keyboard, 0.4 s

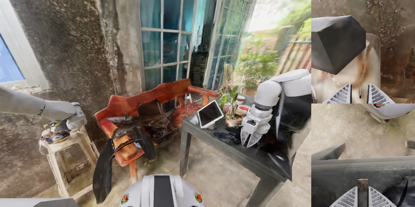R 491 492 461, 9 99 6, -58 0 81, 12. L -568 504 657, -50 68 54, 73 0 68, 23. Base. Camera 548, -1 45 89, 100 2 0

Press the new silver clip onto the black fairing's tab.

R> f1 s5 x6 L> d4 r11 s4
